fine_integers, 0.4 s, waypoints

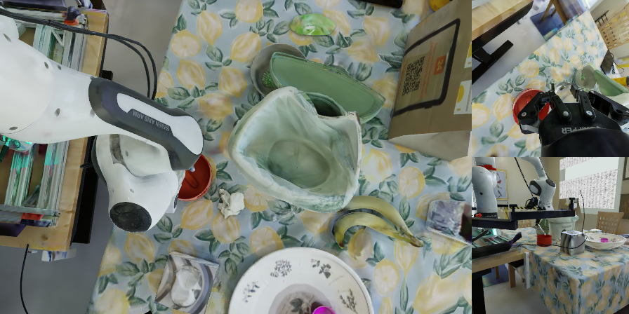R 369 -22 165, 12 58 -81, 72 51 47, 44. Camera 499 -223 1265, -1 14 -99, 100 10 0
36948,-2241,16453,-11851,-26073,-9165,4438

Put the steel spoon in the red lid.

37114,-5253,11689,-11965,-26143,-9009,426
